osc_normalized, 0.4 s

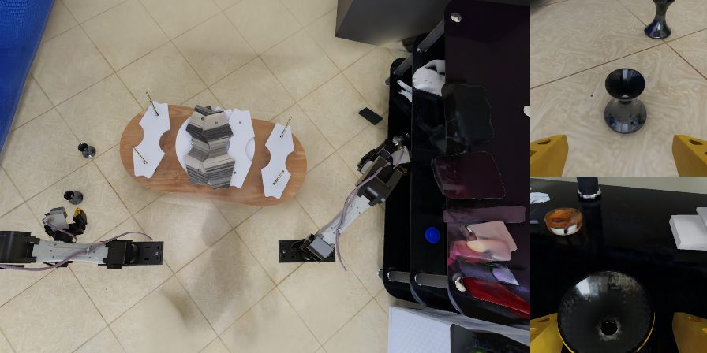R 366 -749 119, 10 -93 -36, -99 -11 2, 68. L 152 571 80, 87 20 -45, 21 -98 -2, 65. Camera -14 -4 1370, 24 -12 -96, -1 -99 12

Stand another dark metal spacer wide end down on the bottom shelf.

[0.000, 0.000, 0.000, 0.000, 0.000, 0.000, -0.47, 0.280, 0.054, -0.212, -0.009, -0.001, -0.008, -0.37]
